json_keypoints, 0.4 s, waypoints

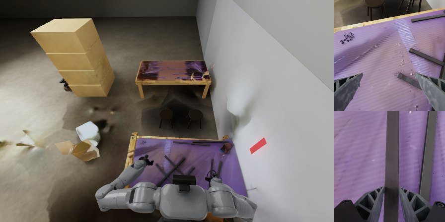R 232 -357 65, 32 -10 -94, -27 -96 1, 20. L 354 287 230, 54 -17 -83, -28 -96 2, 83. Camera -58 67 1539, 63 4 -78, 5 -100 -1
{"right": {"points": [193.1, -345.1, 177.7, 237.1, -338.2, 64.5, 226.6, -376.4, 65.1]}, "left": {"points": [290.0, 308.0, 329.4, 340.1, 238.1, 231.3, 368.9, 336.4, 229.4]}}

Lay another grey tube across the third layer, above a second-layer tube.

{"right": {"points": [230.2, -216.9, 190.3, 268.2, -198.1, 77.6, 272.5, -217.7, 77.6]}, "left": {"points": [290.0, 308.0, 329.4, 340.1, 238.0, 231.3, 368.9, 336.5, 229.4]}}
